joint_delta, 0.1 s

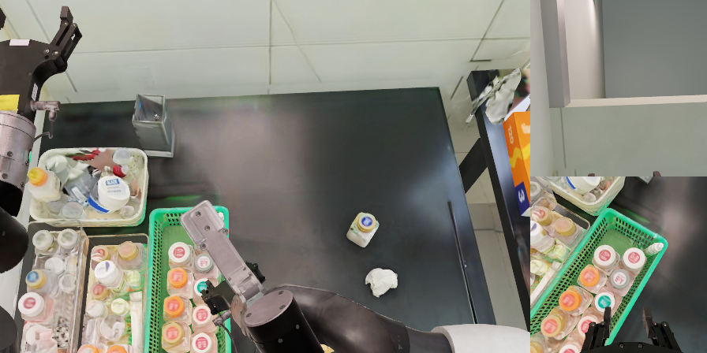R joints 35 19 -76 -113 92 41 -73, 327 82 116, 48 32 -82, 57 -82 1, 38. L joints -6 21 -6 -125 -27 40 10, 539 287 431, 100 0 2, 0 -100 0, 71. Camera 111 23 897, 44 0 -90, 0 -100 0

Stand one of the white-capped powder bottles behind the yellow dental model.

R479451500521490509475501
